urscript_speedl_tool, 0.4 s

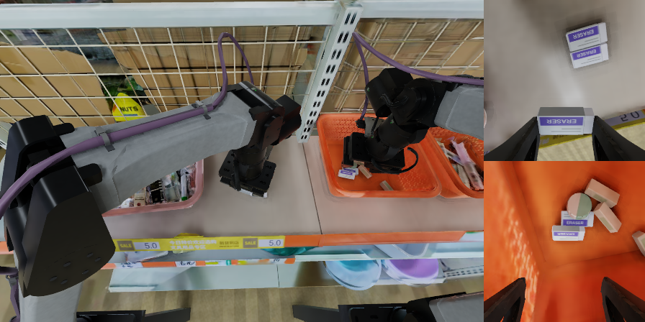R 281 457 271, 3 99 13, 98 -1 -22, 61. L 10 468 217, -3 100 -2, 93 2 -36, 41. Camera 554, 0 85 53, 100 0 0

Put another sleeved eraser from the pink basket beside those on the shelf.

speedl(in_tool([-0.009, 0.010, 0.066, 0.00, 0.09, 0.03]), a=5) # right
rq_move(79) # right
speedl(in_tool([-0.003, 0.045, 0.065, -0.01, -0.02, -0.32]), a=5) # left
rq_move(157) # left
